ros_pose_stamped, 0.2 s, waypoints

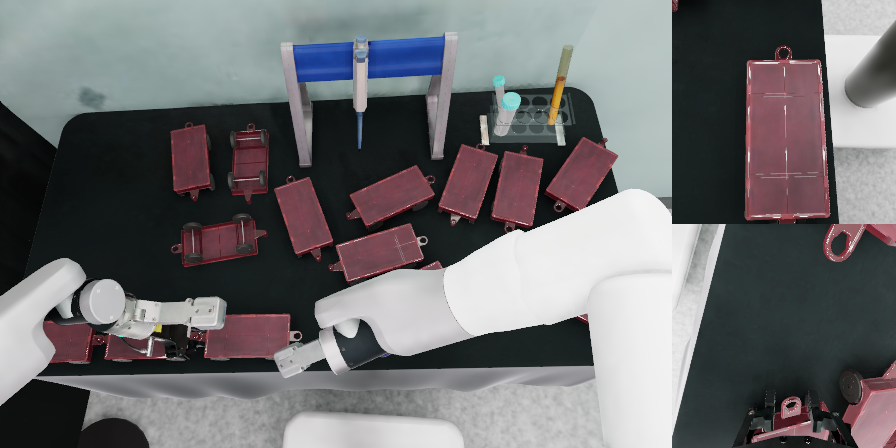R 327 13 37, 32 -3 -95, 86 43 28, 31. L 282 317 39, 2 -31 -95, -100 -5 0, 18. Camera 142 2 886, 39 8 -92, 5 -100 -7
right_pose: {position: {x: 0.3271, y: 0.0133, z: 0.0368}, orientation: {x: 0.528, y: 0.834, z: 0.073, w: 0.146}}
right_gripper: {position: 0.0308}
left_pose: {position: {x: 0.2816, y: 0.3173, z: 0.0394}, orientation: {x: 0.717, y: -0.679, z: 0.116, w: 0.109}}
left_gripper: {position: 0.0178}

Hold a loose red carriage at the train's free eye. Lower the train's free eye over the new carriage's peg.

right_pose: {position: {x: 0.3265, y: 0.0135, z: 0.0367}, orientation: {x: 0.525, y: 0.835, z: 0.074, w: 0.146}}
right_gripper: {position: 0.0000}
left_pose: {position: {x: 0.2812, y: 0.3174, z: 0.0397}, orientation: {x: 0.717, y: -0.679, z: 0.115, w: 0.109}}
left_gripper: {position: 0.0317}
